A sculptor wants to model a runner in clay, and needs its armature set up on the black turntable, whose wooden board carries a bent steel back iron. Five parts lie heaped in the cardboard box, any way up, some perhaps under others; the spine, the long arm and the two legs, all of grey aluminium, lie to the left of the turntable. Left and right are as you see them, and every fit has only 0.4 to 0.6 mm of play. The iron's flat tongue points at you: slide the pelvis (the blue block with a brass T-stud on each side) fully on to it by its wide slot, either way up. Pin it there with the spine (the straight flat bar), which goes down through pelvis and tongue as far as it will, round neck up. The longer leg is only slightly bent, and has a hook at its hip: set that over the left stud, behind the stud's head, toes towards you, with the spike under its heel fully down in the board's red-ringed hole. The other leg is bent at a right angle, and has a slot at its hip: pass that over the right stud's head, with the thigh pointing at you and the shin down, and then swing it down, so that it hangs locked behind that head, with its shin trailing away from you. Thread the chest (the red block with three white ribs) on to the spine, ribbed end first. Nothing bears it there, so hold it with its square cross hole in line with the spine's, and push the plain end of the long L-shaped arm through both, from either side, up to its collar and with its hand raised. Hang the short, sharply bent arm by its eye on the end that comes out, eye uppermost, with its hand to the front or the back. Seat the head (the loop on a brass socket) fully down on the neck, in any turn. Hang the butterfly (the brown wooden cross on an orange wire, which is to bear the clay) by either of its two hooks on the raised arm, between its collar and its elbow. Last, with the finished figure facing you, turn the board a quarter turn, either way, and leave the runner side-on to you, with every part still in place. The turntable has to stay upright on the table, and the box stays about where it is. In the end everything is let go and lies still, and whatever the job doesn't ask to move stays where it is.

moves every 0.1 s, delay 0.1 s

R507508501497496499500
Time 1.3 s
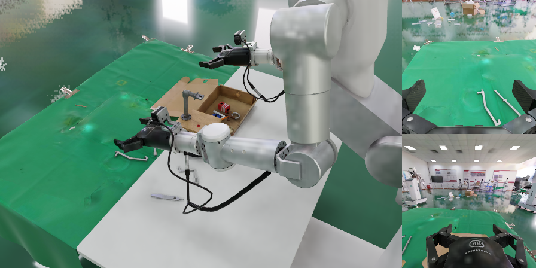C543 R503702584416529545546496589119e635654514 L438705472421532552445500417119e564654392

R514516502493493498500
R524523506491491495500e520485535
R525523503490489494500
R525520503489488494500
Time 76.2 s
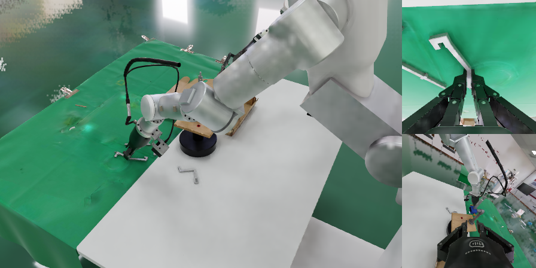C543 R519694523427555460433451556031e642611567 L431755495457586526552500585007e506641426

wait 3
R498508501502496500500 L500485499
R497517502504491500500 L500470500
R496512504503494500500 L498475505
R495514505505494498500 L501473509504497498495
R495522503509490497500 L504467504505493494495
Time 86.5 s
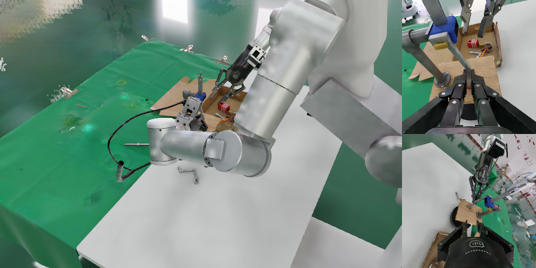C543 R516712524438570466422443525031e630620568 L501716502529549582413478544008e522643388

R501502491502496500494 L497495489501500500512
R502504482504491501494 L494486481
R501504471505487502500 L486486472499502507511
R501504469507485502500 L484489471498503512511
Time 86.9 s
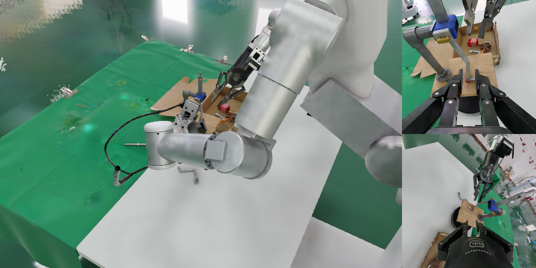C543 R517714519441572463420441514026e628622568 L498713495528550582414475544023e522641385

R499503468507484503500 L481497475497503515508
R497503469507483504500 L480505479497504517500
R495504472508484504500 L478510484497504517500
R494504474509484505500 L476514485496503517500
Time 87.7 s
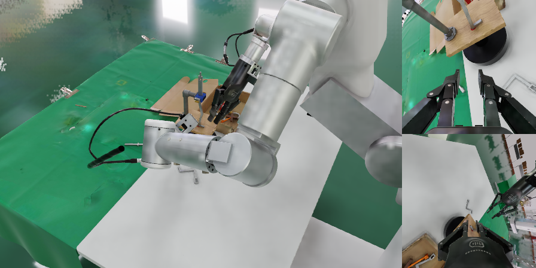C543 R513717500450575458432435465026e616631565 L480721481508567574437446556030e523636377

R488502478510486506500 L476516490496504515500
R490502477510486506500 L477516491496503514500
R489502478510486506500 L481514493497502512500
R490502477510486505500 L485513494497502510500
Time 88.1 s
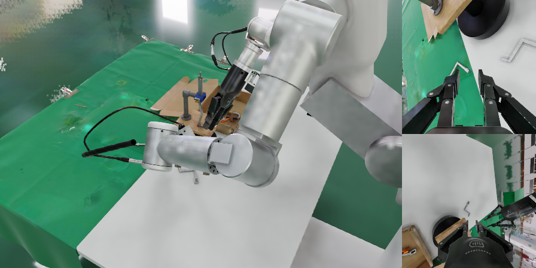C543 R508718492451577460447437443026e608637561 L470728476496572569453438562030e524637377

R489503479511486505500e481518480 L492508496498501505500
R490504479512486506500e484520477 L498502500
R492506479511488505500 L501499502
R494508479512487504500 L501499502
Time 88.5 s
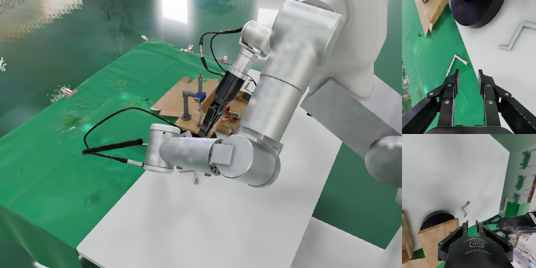C543 R503719485452580464465445424026e600643554 L467730475492574567457436564030e525637378

R493510483513487504500 L501499502
R493511485513488504500e486517472 L501499502
R495514488514489503500e491519468 L501499502
R497516487513490502500
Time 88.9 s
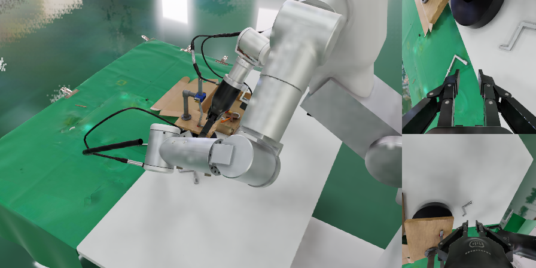C543 R499723479453584472484461410026e593648546 L467730475492573567457436564030e525637378

R496518491514489503500
R496520494515489503500e494512472
R497521498515489502500e499513470
R500523496513490501500
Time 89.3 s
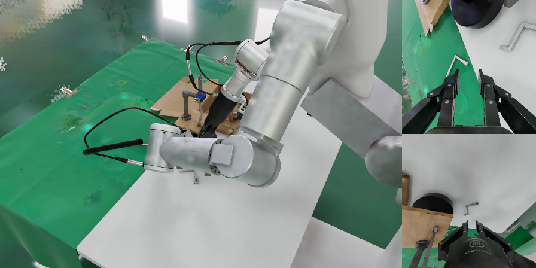C543 R496731477452586484503484401026e589653535 L467730475492573568458436564030e525637378

R498522500512491501500
R499519499510492501500e503508479
R498512500507495501500e509509478
R501511496
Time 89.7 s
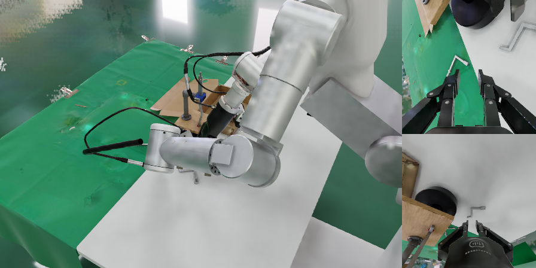C543 R495737478451587492513498401026e588655528 L467730475492573568458436564030e525637378

R498509497500500500500
R497508499501499500500
R498508498e506504486
R497507498e507505485
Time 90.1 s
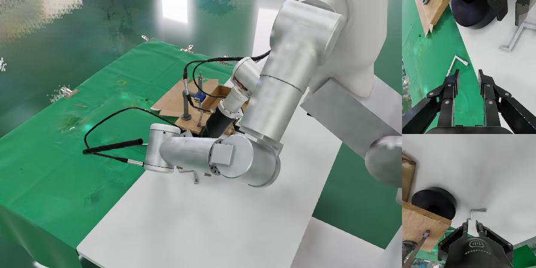C543 R494740478451587493515500401026e589656524 L467730475492573568458436564030e525637378

R499508497500500500500
R498507499
R500504498
R501501498
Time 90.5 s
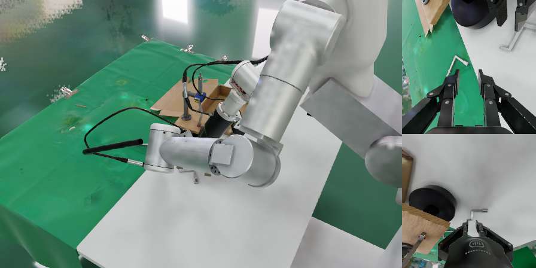C543 R493743477451587493515501401026e591657521 L467730475492573568458436564030e525637378

R500500498
R500500498
R500500498
R501500498
R501500498
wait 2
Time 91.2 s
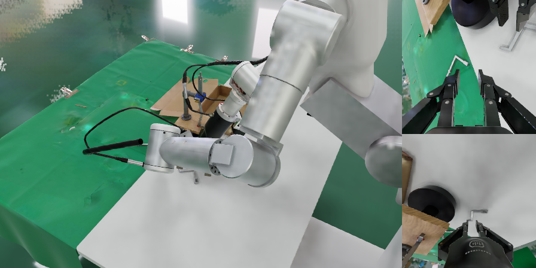C543 R493743477451587493515501401026e590657520 L467730475492573568458436564030e525637378

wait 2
R495508499
R490517498
R488522500
R489522501
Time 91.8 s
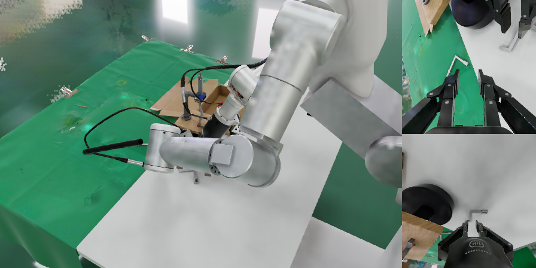C543 R491747476451587493516500401026e589657519 L467730475492573568458436564030e525637378

R491517502
R493514502
R494509502e496500491
R496506502e498500492
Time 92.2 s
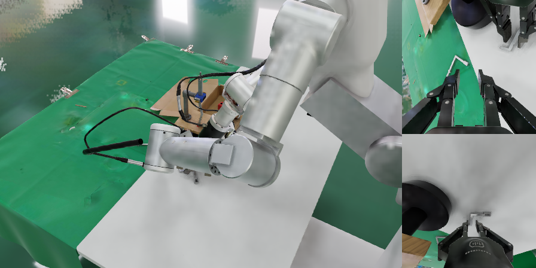C543 R487754476451587493516501401026e585657515 L467730475492573568458436564030e525637378

R498505501
R499505501
R499502502500500500475
R500501502501500500475
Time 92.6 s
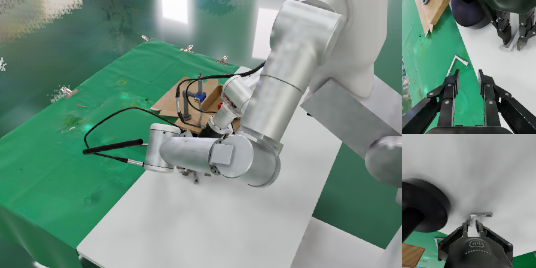C543 R486755475451587493516501401021e585657514 L467730475492573568458436564030e525637378

R500501503501501499484
R501501502500501499495
R501501502500501500495
R500501503500500500495
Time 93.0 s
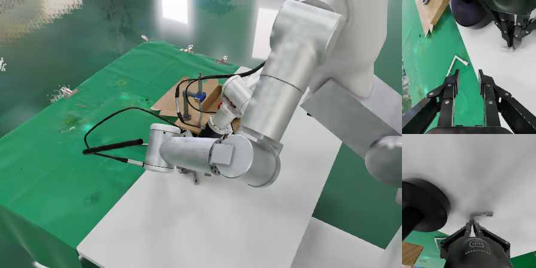C543 R486755475451587493516501401007e585657513 L467730475492573568458436564030e525637378

hold
hold
R501491501
R501482501
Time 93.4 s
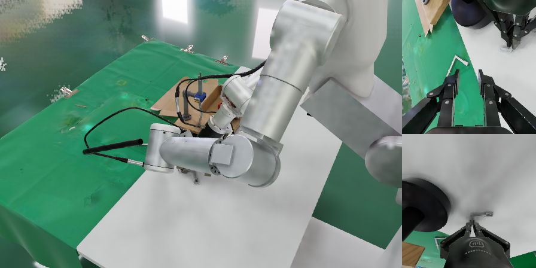C543 R486755476452587493516501401007e585657514 L467730475492573568458436564030e525637378

R497470498
R496465497
R495476498
R496490498
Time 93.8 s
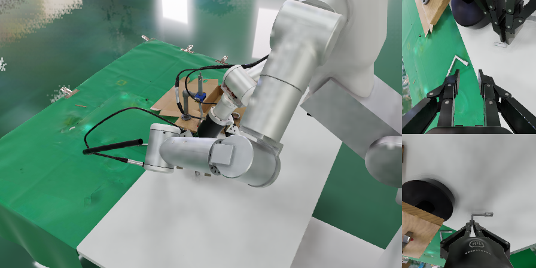C543 R487745476452588494515501401007e586657516 L467730475492573568458436564030e525637378

R499498499
R498498499
R498498498
R499498499
hold
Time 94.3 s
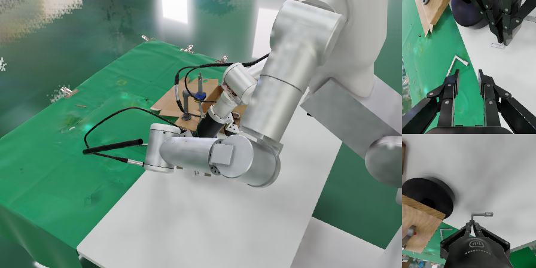C543 R486744476452587493516501401007e586657517 L467730475492573568458436564030e525637378

hold
hold
hold
R502497499497503498494
R505494497493506496494
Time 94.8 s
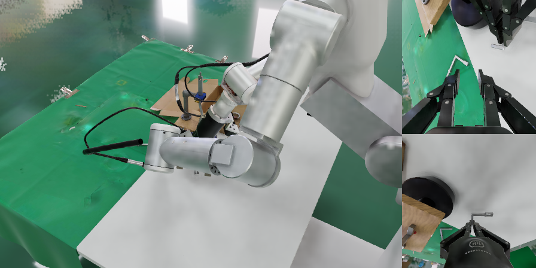C543 R487744476452587493515500401007e586657517 L467730475492573568458436564030e525637378

R506489495489508494494
R509488495488509492494
R510487496488509492494e493495515
R513488495487509491494e493495518
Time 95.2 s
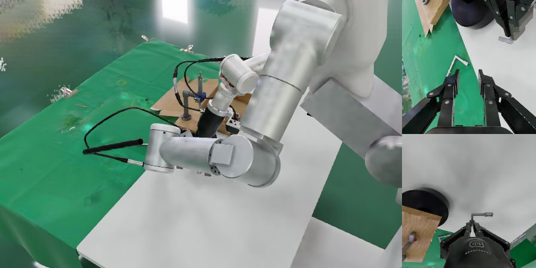C543 R491740472460590483503483401007e585656518 L467730475492573568458436564030e525637378

R515489499489508490494 L498500504499504503505
R516488497488509489494 L496500508497508506505
R517489498488509489494 L494500512495511508500
R518490501489509489494e498495516 L493500515494513509500
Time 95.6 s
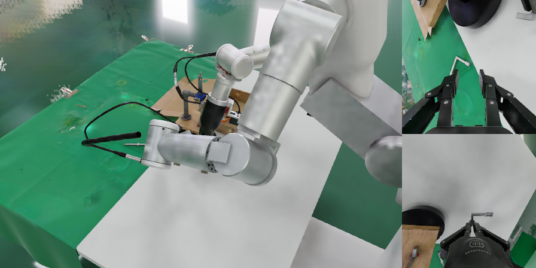C543 R499736470472591471487466407007e583655524 L466730477493575566467436569034e523638380

R518491504490510488494e498494518 L492499519493513510500
R517492508491510488495 L491499520492513511500
R517492511491511488494 L493498522492513511500
R518494515491511488495 L493498522492512511500
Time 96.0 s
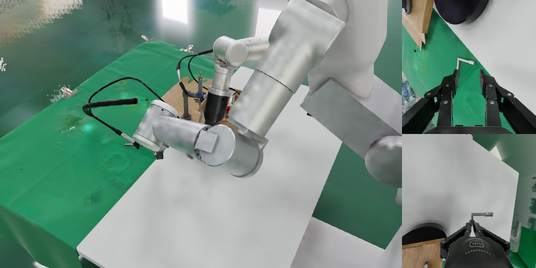C543 R507733470483590460467456416007e583653529 L463731484492581558490441580035e516638386

R516495518492512488494 L494499522492512511500
R515495521493513488494e505493521 L494499521491512512500
R514495524493514488494e506492524 L495500520491511512500
R514497531494513489495 L496500521491511512500
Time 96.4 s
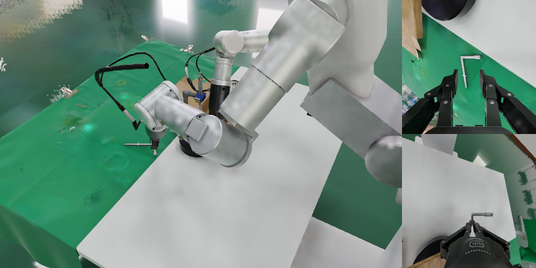C543 R514730476491586450446454430007e586652535 L460731492487586549513453587035e511639395

R514497532494514489495 L497502519491511512500
R514498534494515489495 L497503519491511512500
R514498534495515489495 L497505516490510513500
R515498536495516489494e513488525 L496506516491509513500
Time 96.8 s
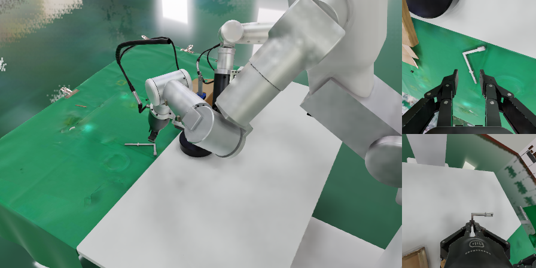C543 R520728488493583444427458446007e590649542 L457732499477589539534470589035e509640404

R509499521497510493494e508489521 L500504510495506507500
R509501527499509494494 L499507507494506507500
R511496527495512492494 L492510506491507511500
R509500525497510494494 L500508508495505506500
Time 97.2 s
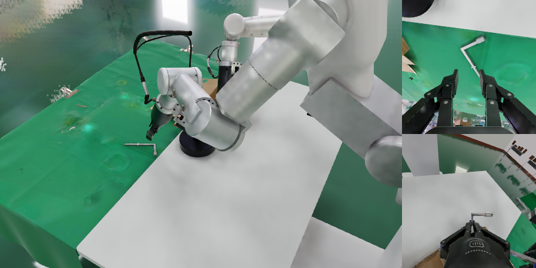C543 R525727498493580440415464462007e594646549 L455734504467588533547485587035e509642411

R508498522497510494494 L499509505496504506500
R511494525495514492494e514488518 L492512503493506509500
R512494533494517491494e517485521 L495520508495505506500
R511495533494516491494 L491523507497503504500
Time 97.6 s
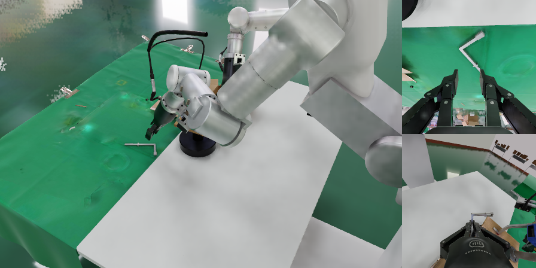C543 R529725508490576436406471480007e599643554 L454738508460587530555497584035e510644418

R507491526493516492494 L492516500498501502500
R504489523492516493494 L498506498
R501488517491516494494 L498501498
R499487514490516494494e511490510 L499501498
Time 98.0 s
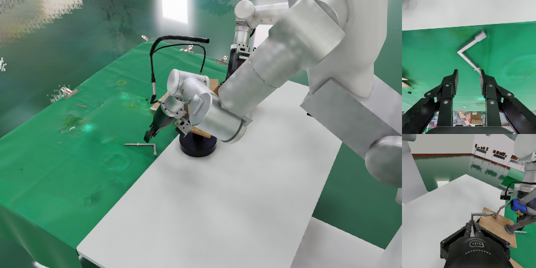C543 R531720517482570431402480505007e604640558 L452742509458586529556500583035e511645422

R494485510489515495494e508491509 L499501498
R493488511490515495494
R488485505489514496494
R488486503488513497494
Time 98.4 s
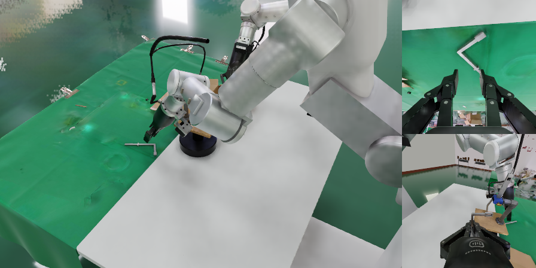C543 R528713520471560425405489528007e607637561 L452743509458586529556500583035e511645422

R492492501493508498494
R493494498495506498494e502497503
R491492497494506499494e501496503
R494495499495504499494
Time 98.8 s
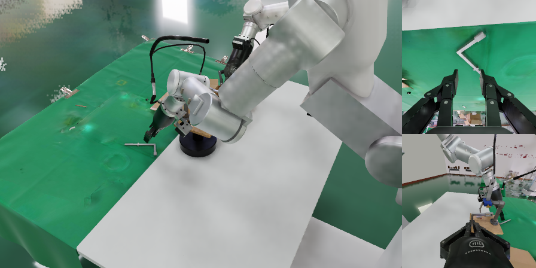C543 R523709520463551423409495540007e608638560 L452743509458586529556500583035e511645422

R495499497497503499494
R495499493
R496500492
R496500492
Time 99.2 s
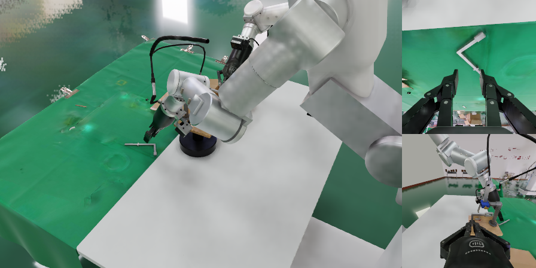C543 R522708518461549422410497544007e608638560 L452743509458586529556500583035e511645422

R496500492
R497500492e501497503
R499501495e501496504
R501502500
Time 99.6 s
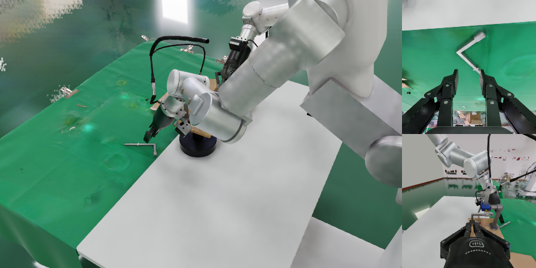C543 R520707515460548422410497544007e608638560 L452743509458586529556500583035e511645422

hold
hold
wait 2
R500500499
R499500498
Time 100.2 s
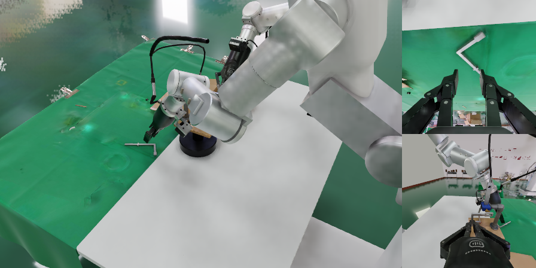C543 R520708515460549422410497544007e608637561 L452743509458586529556500583035e511645422

R499500496
R500501496
R500500496
R500500495
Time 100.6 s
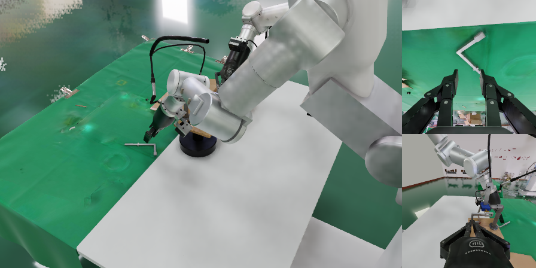C543 R519707515460549422410497544007e608637561 L452743509458586529556500583035e511645422

R500501496
R501501497
R501501498
R501501498
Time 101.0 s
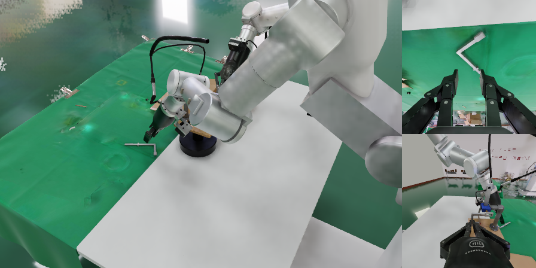C543 R519707514460549422410497544007e608637561 L452743509458586529556500583035e511645422

R501501498
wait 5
R499500498
R499500497
R499499496
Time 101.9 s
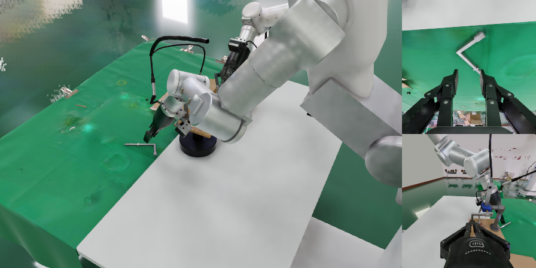C543 R519708514461549422410497544007e609637561 L452743509458586529556500583035e511645422

R499500497
R498500497
R498500497
hold
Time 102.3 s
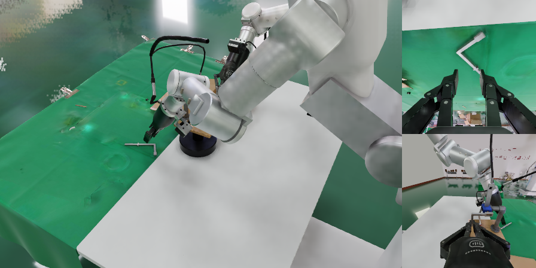C543 R518707512461549422410497544007e609638560 L452743509458586529556500583035e511645422

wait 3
R500500499
R499500497500500501494
R498500496
R498500496
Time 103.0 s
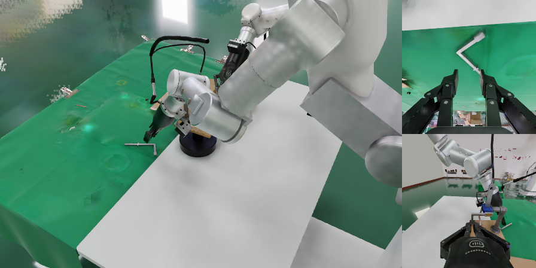C543 R518708511460549422410497544007e609638560 L452743509458586529556500583035e511645422

R498499498
hold
hold
hold
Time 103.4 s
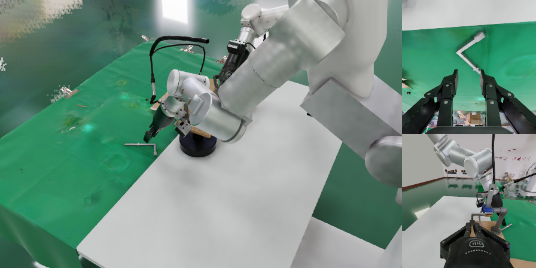C543 R518707511460549422410496544007e609638560 L452743509458586529556500583035e511645422

hold
R498502501503500504495
R497504502505500507495
R497505502506500510495
R496505502506500512495
R496505502506500513495
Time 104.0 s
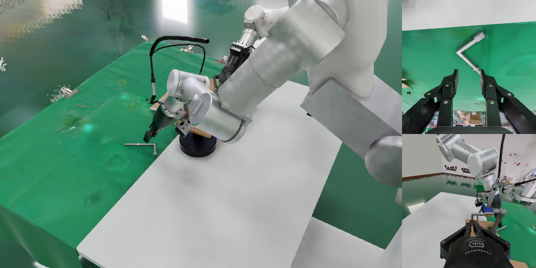C543 R516709512455550426411483543007e613639559 L452743509458586529556500583035e511645422

R496505502506500514495
R495506502507500515495
R494506503507500515495
R494504502505501512495
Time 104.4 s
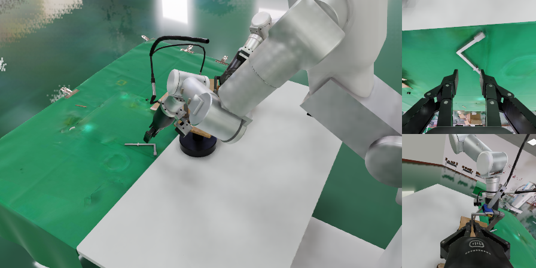C543 R513712513445547431417459539007e618642555 L452743509458586529556500583035e511645422

R496503502504501509495
R496503502504500509495
R496502502503500509495
R496502501503501508495
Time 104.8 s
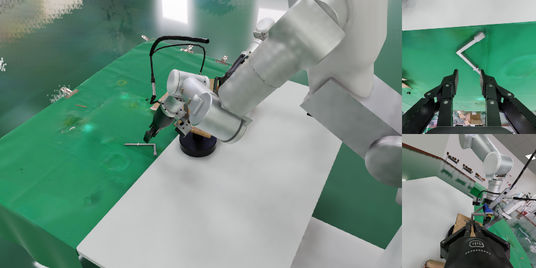C543 R511713514438543434425444535007e621644551 L452743509458586529556500583035e511645422

R496502502503501508495
R496502502503500508495
R496502502503500508495
R494502503505500511495
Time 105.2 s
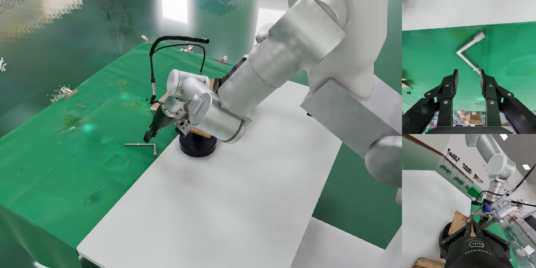C543 R509714515433538436432434531007e621647548 L452743509458586529556500583035e511645422

R492502504507500514495
R492502504507501515495
R493501503505501513495
R496501501502500508495
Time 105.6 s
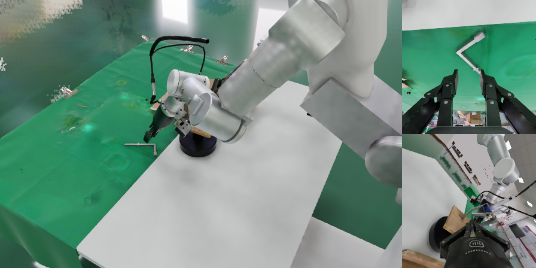C543 R505714517425529440449417523007e619650543 L452743509458586529556500583035e511645422

R496501502503500507495
R494499503504500510495
R495499502503500507495
R495499502502500506495
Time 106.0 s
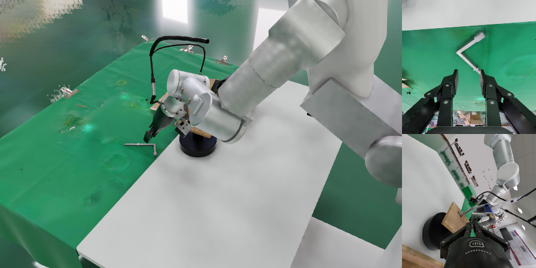C543 R504715518423525441458411518007e615652540 L452743509458586529556500583035e511645422

R494498503504500509495
R496498502502500506495
hold
hold
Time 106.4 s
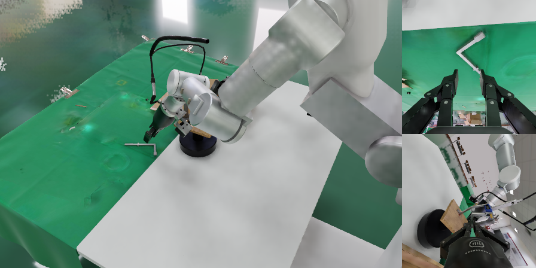C543 R502714518421520442465407515007e612653539 L452743509458586529556500583035e511645422

hold
hold
R500500500500500500515
R500500500500500500515
R511497509500500499512
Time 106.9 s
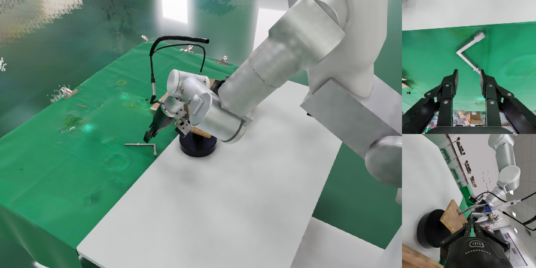C543 R502714518421520442466407515016e613652540 L452743509458586529556500583035e511645422

R522495517
R528497525499502494540
R528500526497502489540
R520500518498501492536
